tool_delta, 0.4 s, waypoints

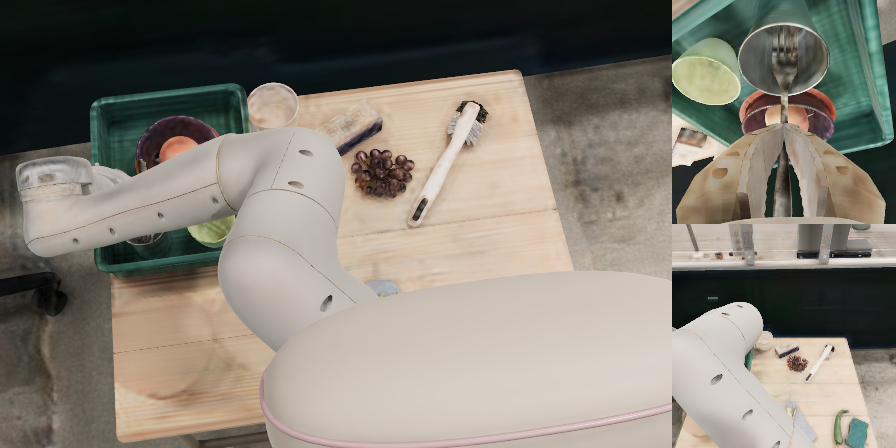R -310 1211 561, 16 88 46, -94 0 34, 7. Camera 1362, 0 92 39, 100 0 0

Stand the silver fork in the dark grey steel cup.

R510498514500500500493
